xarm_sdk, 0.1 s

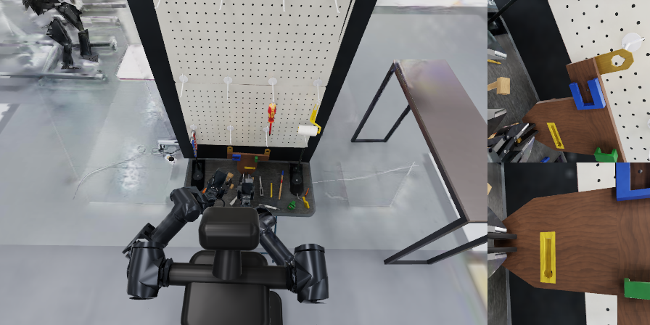R 531 -41 210, 96 1 -26, -1 -100 -6, 20. L 473 64 301, 84 -21 -49, -35 -91 -22, 52. Camera -149 -43 1369, 55 1 -83, 3 -100 1
right.set_servo_cartesian([530.8, -41.0, 209.5, -166.9, -74.3, -13.2])
right.set_gripper_position(162)
left.set_servo_cartesian([472.7, 64.1, 300.8, -156.4, -57.4, -41.2])
left.set_gripper_position(411)

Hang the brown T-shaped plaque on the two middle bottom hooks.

right.set_servo_cartesian([540.0, -41.3, 211.8, -164.8, -74.8, -15.1])
right.set_gripper_position(0)
left.set_servo_cartesian([472.7, 64.0, 300.8, -156.4, -57.4, -41.2])
left.set_gripper_position(402)
